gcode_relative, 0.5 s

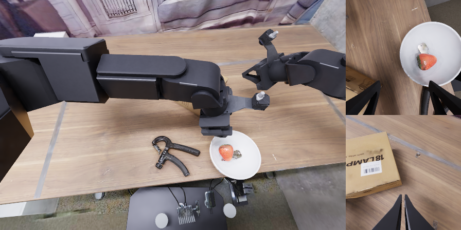R 573 -205 138, 56 43 -71, 61 -79 0, 4. L 406 -107 128, -3 -45 -89, -98 17 -5, 72. Base. Camera 218 28 501, 49 0 -87, 1 -100 0

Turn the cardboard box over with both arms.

T1 G91 G1 X-8.3 Y4.1 Z-2.7 A-0.3 B-0.5 C-0.9 S3.4
T2 G91 G1 X36.4 Y22.1 Z2.2 A-2.6 B-0.9 C-7.0 S83.2
